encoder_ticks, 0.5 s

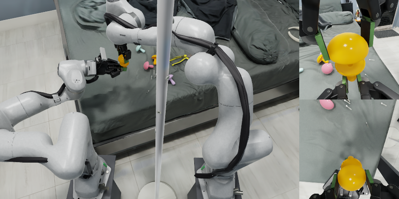R joints 16 38 37 -75 -22 105 108, 529 176 267, -2 1 -100, -80 -60 1, 57. L joints 95 89 -75 -143 34 158 73, 526 180 193, 32 -90 -31, -94 -34 3, 21. Camera -313 -7 1138, 55 3 -83, 4 -100 -1
2230,2475,2474,1196,1801,3241,3272,57,3134,3056,1199,421,2430,3841,2877,21

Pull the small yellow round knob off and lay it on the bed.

2110,2329,2508,965,1856,3335,3118,18,3133,3056,1199,421,2430,3841,2877,0
